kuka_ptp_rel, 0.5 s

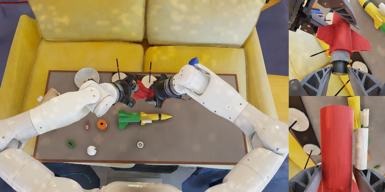R joints -9 -45 0 -94 -135 -39 -44, 471 -5 396, 13 55 -83, -99 14 -6, 42. L joints 9 -31 -8 -123 12 24 -56, 473 65 464, 54 -34 -77, -55 54 -63, 24. Camera -14 3 1459, 41 0 -91, 5 -100 2

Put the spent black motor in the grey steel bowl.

R: PTP_REL {A1 0.00, A2 -0.05, A3 0.00, A4 -0.09, A5 0.05, A6 0.11, A7 -0.02}
R: GRIP(0.0)
L: PTP_REL {A1 -1.59, A2 3.91, A3 -1.89, A4 0.11, A5 -2.49, A6 -4.14, A7 -1.39}
L: GRIP(0.0)
